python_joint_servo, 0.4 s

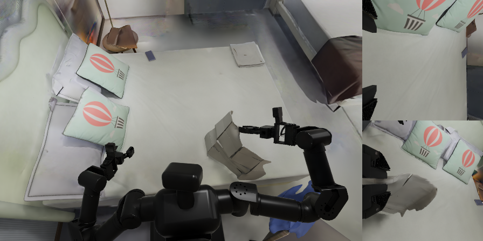R joints -70 -108 42 -107 -123 69 22, 368 -346 472, 49 66 -56, 40 -75 -53, 9. L joints 28 47 48 -142 85 63 18, 408 358 279, 81 -15 -57, -16 -99 3, 82. Camera -92 15 1394, 51 -3 -86, -8 -100 -2
right.servo_j([-1.213, -1.891, 0.739, -1.865, -2.139, 1.203, 0.389])
right.gripper.move(0.009)
left.servo_j([0.491, 0.821, 0.844, -2.478, 1.485, 1.108, 0.317])
left.gripper.move(0.082)

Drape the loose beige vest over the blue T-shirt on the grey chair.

right.servo_j([-1.209, -1.940, 0.743, -1.868, -2.142, 1.186, 0.412])
right.gripper.move(0.000)
